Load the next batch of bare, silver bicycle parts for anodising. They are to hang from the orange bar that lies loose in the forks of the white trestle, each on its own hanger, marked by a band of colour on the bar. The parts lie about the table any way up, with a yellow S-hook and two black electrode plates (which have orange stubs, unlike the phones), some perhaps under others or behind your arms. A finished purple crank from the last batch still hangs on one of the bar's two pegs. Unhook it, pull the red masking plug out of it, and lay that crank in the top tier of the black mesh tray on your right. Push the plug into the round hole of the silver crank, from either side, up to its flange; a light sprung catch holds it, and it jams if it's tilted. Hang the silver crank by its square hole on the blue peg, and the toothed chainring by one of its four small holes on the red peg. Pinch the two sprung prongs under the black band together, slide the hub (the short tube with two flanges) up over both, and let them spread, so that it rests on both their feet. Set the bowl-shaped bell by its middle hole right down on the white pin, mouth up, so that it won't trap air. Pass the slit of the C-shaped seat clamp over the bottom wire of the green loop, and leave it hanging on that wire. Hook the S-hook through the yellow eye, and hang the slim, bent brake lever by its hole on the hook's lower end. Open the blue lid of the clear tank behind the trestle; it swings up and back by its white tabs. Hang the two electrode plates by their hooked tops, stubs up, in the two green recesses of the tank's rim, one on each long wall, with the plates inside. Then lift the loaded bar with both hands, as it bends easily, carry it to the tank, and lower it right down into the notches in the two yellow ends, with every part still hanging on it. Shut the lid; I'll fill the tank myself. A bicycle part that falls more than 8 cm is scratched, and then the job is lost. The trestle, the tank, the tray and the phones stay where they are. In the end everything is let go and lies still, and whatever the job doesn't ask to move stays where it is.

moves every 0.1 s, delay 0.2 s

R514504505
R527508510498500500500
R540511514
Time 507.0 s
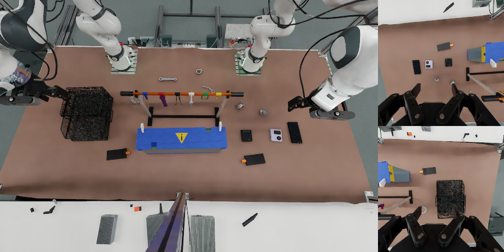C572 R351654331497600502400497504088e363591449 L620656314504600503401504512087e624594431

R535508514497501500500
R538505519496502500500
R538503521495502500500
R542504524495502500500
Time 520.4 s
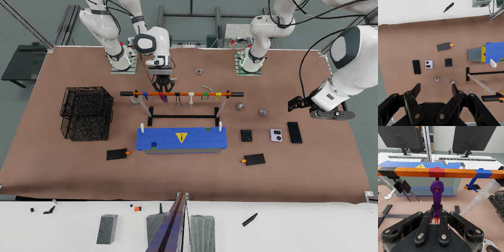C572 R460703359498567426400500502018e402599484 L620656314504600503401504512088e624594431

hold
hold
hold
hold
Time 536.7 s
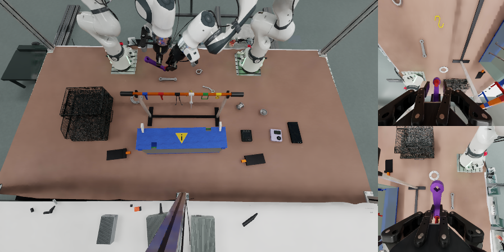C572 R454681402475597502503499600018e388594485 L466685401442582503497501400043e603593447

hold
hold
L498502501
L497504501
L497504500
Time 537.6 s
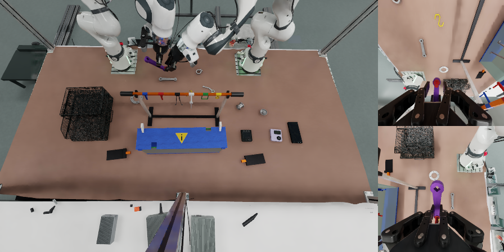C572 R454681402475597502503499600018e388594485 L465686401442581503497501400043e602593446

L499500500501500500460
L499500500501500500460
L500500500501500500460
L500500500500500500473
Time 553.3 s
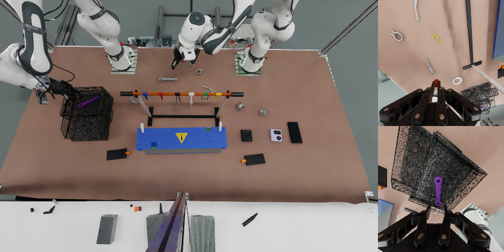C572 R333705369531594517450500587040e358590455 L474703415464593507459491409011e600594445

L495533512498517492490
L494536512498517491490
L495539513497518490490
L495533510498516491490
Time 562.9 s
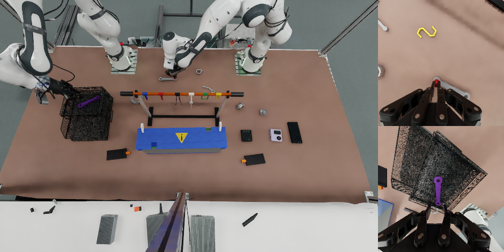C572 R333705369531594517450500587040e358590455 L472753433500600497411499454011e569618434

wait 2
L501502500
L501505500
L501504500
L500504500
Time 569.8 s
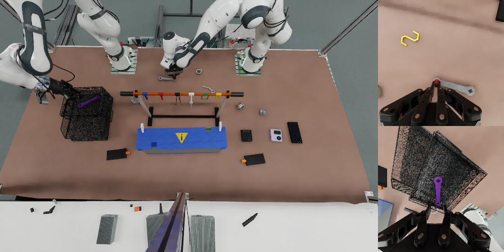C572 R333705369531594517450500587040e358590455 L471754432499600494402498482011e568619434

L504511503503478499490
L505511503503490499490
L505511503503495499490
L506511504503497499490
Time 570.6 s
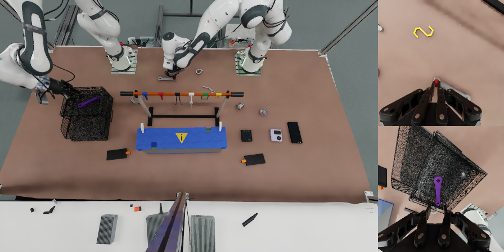C572 R333705369531594517450500587040e358590455 L471754432499600494411497455011e568619434

L506511504503498499490
L506511504503498499490
L506511504503499499490
L506511504503499499490
R514497506502500498500 L505510503503499499490
R527495513503500496500 L504508503503499499490
R540492519504501494500 L503507502503499499490
R536492518503501495500 L503507502503499499490
R539490521503502495500 L502505502503499499490
R543489523503503495500 L501504501503499499490
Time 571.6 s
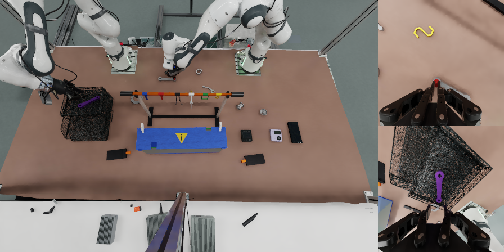C572 R340705371535592521448500586040e358590456 L471754432499600495411497455011e568619434

R550488526503503495500 L500503501503499499490
R541489522503503496500 L500502500503499499490
R542491524503503496500 L500502501
R544492525503503496500 L500502501
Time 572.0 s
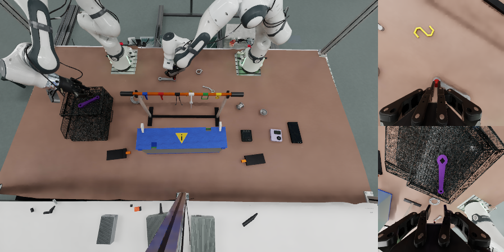C572 R350704375539589523449501586040e361589459 L470754432499600495411497454011e568619434

R549494527504503495500 L501502502
R540494523503503496500 L501502502
R541495523503503496500 L501502502
R543496524503503496500 L501502502
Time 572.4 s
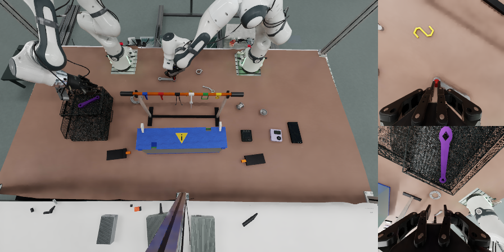C572 R361704380544586525449501586040e363588463 L470754432499600495411497454011e568619434

R548497526504503495500 L501502502
R539497523503502496500 L501502502
R540498524503502496500 L501502502
R542499524503503496500 L501502502
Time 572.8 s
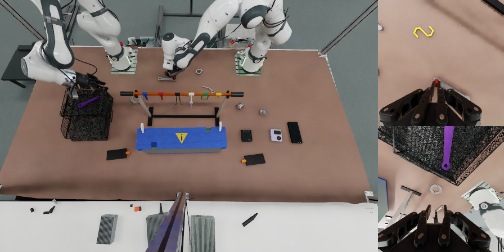C572 R372705384548583527449501586040e364588466 L470754432499600495411497454011e568619434

R547501526504503495500 L501502502
R537500522503503497500 L501502502
R538503522503503497506 L501502502
R539505521503503497506 L501502502
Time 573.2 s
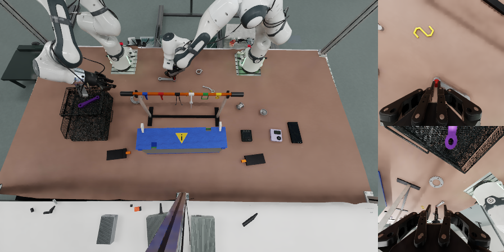C572 R383707389553579530449501586040e365588468 L470754432499600495411497454011e568619434

R544508522503503496506 L501502502
R535506518502503498500 L501502502
R536508519502503498500 L501502502
R537509519502504497500 L501502502
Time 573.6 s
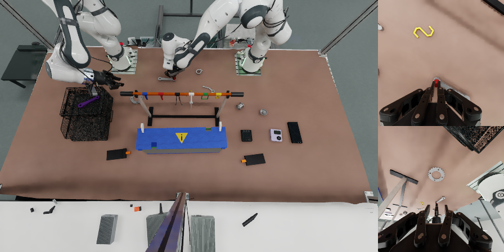C572 R394709394557575533450501586046e366588469 L470754432499600495411497454011e568619434

R542511521502504497500 L501502502
R533509518502503498500 L501502502
R534512519502502498500 L501502502
R536513519502502497500 L501502502
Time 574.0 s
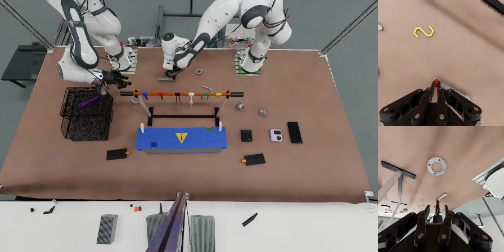C572 R404713399561572533451501587046e367588469 L470754432499600495411497454011e568619434

R541517520503502496500 L501502502
R532515517502501497500 L501502502
R532519517503500497500 L501502502
R534521516503501496500 L501502502
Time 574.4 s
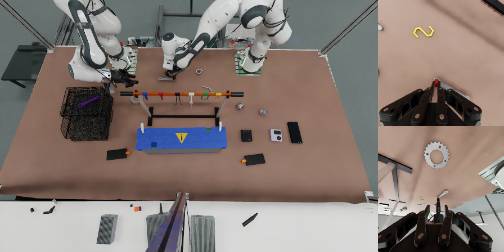C572 R414716403564569534452501588046e368588468 L470754432499600495411497454011e568619434

R539524517504501495500 L501502502
R531521515503500496500 L501502502
R532523516503500496500 L501502502
R534525516503500496500 L501502502
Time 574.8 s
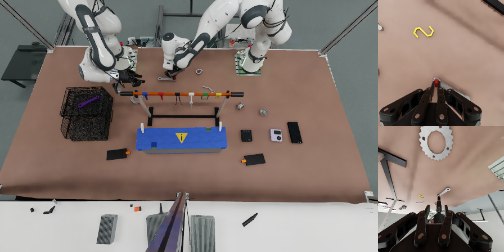C572 R424721407567565535453501588046e369589464 L470754432499600495411497454011e568619434

R538527518504500495500 L501502502
R530523516503500497500 L501502502
R530525516503500497500 L501502502
R532526515503500497500 L501502502
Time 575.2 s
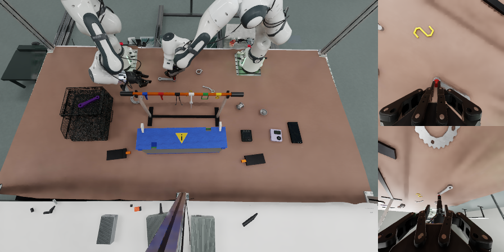C572 R433727411570561536454501589046e370590456 L470754431499600495411497454011e568619434

R536527515503500496500 L501502502
R531524512503499497500 L501502502
R529523510503499497500 L501502502
R525521507503500498500 L501502502
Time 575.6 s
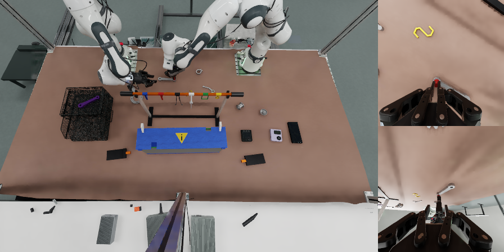C572 R441734416573558537454501589046e373592448 L470754431499600495411497454011e568619434

R523519506502500498500 L501502502
R521517506 L501502502
R519515506502500499500 L501502502
R516513505 L501502502
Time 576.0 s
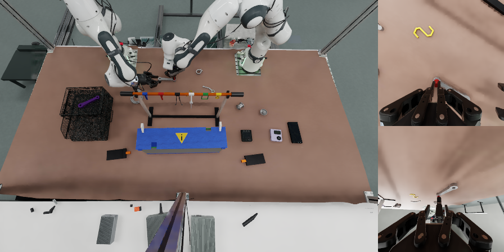C572 R446738418574555538454501589046e375594440 L470754431499600495411497454011e568619434

R514511504 L501502502
R513511504501500499500 L501502502
R513510504 L501502502
R513511505 L501502502
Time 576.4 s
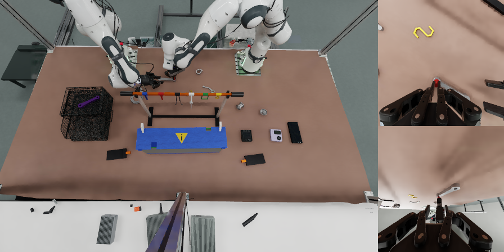C572 R449741419575554539454500589046e376596436 L470754431499600495411497454011e568619434

R511509504 L501502502
R509507503 L501502503
R507506502 L501502503
R505505502 L501502503
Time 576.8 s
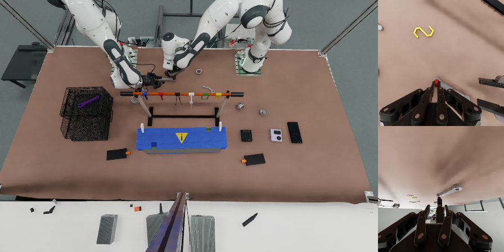C572 R451742419576553539454500589046e377598433 L470754431499600495411497454011e568619434

R505504502 L501502503
R504504502 L501502502
R503503501 L501502503
L501502503
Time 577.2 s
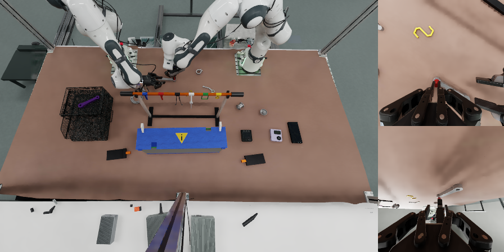C572 R452743420575553539454500589046e377598433 L470754431499600495411497454011e568619434

L501502503
R498500498 L501502503
R498499499 L501502503
L501502503
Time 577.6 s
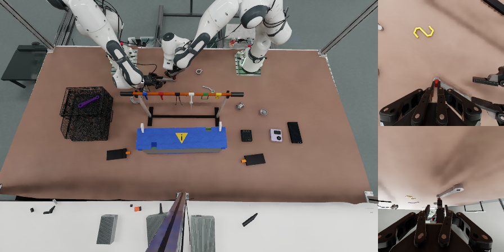C572 R453744420575553539454500589046e378598432 L470754431499600495411497454011e568619434

L501502503
R500498501 L501502503
R500498501 L501502503
R500498501 L501502503
R500498501 L501502503
R500498501 L502504503503500498490
R500498501 L502506503503500497490
R500498501 L503508503504500496490
R500498501 L504510503505499495490
L504510503504500495490
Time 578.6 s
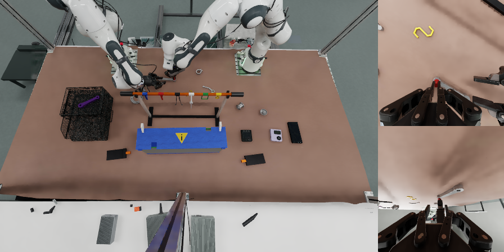C572 R452744420575553539454500589046e378599432 L470754431499600495411497454011e568619434

L504510503504500496490
L504509503504501496490
L504509503504501497490
L504509503504501497490
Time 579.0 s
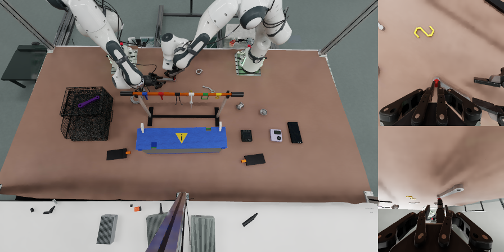C572 R453744420575553539454500589046e378599432 L470754431501600496412499452011e567620434

L505508503504501497490
L505508503504501497490
L505508503504501497490
L505508503504501497490
L505508503504501497490
L505508503504501497490
L505508503504501497490
L505508503503501497490
L505509504504502496490
L506510504505502494490
L506510504505502494490
L506510504505502495490
L506510504505502496490
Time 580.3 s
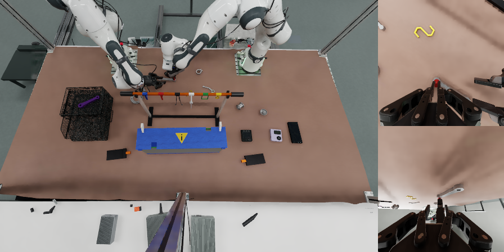C572 R453744420575553539454500589046e378598432 L470754431503600496412500452011e567620434

L506510504505502497490
L506510504505502497490
L506510504505502497490
L506510504505502497490
L506510504505502497490
L506510504505502497490
L506510504505502497490
L506509504505502497490
L506509504505502497490
L506509504505501497490
L506509504505501497490
L503505502502501498490
L500501501500500500490
L500501501500500500514
L501501501500500500513
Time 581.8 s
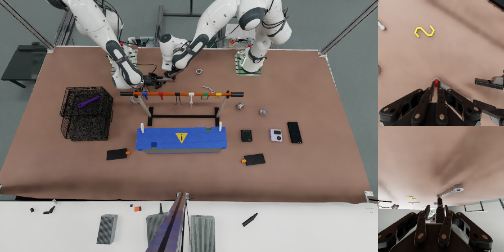C572 R452743420575553539454500589046e378598433 L470755431503600496412501452011e566621434

L501501501500500500513
L501499502500500500505
L500495502
L501495502
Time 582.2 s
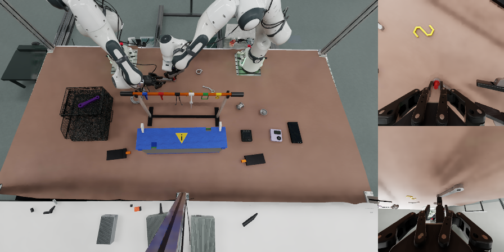C572 R452743420575553539454500589046e378598433 L470756431503600496412501452024e566622434

L501495502
L501495502
L501495502
L501495501
L501495500
L501482499
L501470499
